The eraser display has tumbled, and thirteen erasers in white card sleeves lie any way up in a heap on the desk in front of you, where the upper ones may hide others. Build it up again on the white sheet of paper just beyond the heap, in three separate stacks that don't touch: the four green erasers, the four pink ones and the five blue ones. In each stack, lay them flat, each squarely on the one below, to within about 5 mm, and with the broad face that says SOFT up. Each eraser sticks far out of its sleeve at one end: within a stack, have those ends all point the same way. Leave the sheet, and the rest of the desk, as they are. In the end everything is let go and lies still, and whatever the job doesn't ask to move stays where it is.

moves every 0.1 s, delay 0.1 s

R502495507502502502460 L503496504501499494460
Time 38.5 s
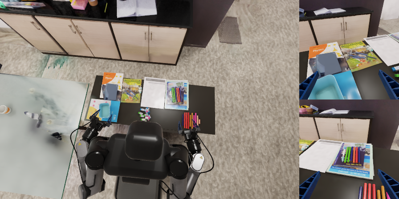C572 R573764294487527595599498514101e545727176 L416762311537525589592500462101e415731190

R504491513504504505460 L505492509502499488460
R509481527509507511460 L508485519503497474466e485508510
R514473538513511516461e516517514 L510479527503496463486e483512515
R520470549514515522474e525520520 L508481537500495454495
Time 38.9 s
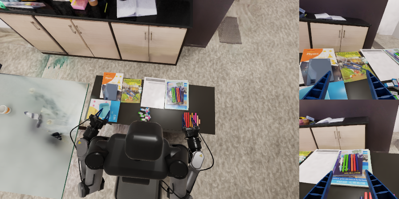C572 R578757303495514599599511503042e549732180 L419756317539510592589469466055e412735195

R521472553513515528489 L504481545498493449500
R520481560509516532500 L507495552491493450500
R519492563504516535500 L512510557486493452500
R505513564492512532500e610473569 L528524550481497466500
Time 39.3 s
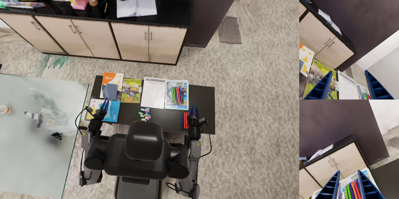C572 R588750322515503599586549485031e564736190 L420753335530497595553418481055e405741206

R494530565481508528500e599467591 L542532541478502478500e436491553
R483538553468501515500e585447602 L556533526478508492500
R478537543461495504500e564434607 L564532515479511500500
R480524521456485491500e547409596 L567526501482515506500
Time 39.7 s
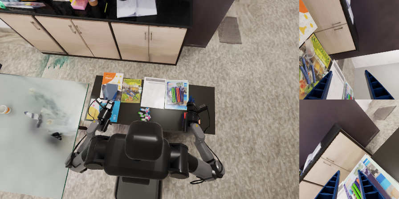C572 R585763344518540590564565458031e599720220 L439768350534523591530406513055e383737231

R487511505457479484500e528411579 L568523493484518509500e470468583
R498499497468483485500e513431552 L542512494492512506500e486480552
R499493486471480488500e505438533 L540508489494514509500
R498488487481483493500e501456516 L526507490495510507500
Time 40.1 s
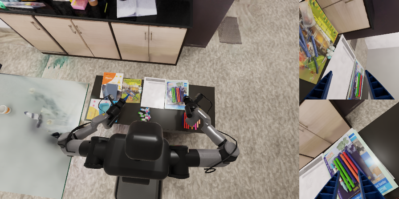C572 R581768343508572569580537452031e608700241 L458774347546540579542412521055e374728255

R496488484481481496500 L539505486494515508500
R494492485484484498500 L526507490495510506500
R485492480485484507500 L537504481495516509500
R486496483490489507500 L523506485496511507500
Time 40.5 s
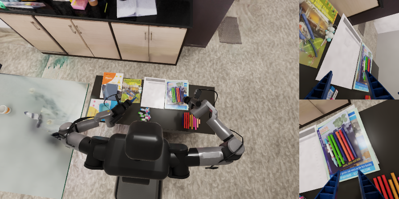C572 R575765333490589544592525471031e608689246 L472779340554554564558420519055e376722272

R484496478487487510500 L536504479496517508500
R468498465482483521500 L542513464492525515500
R461496464482488529500 L550511455491532518500
R463498466482494533500 L539512452488532521500e541472558
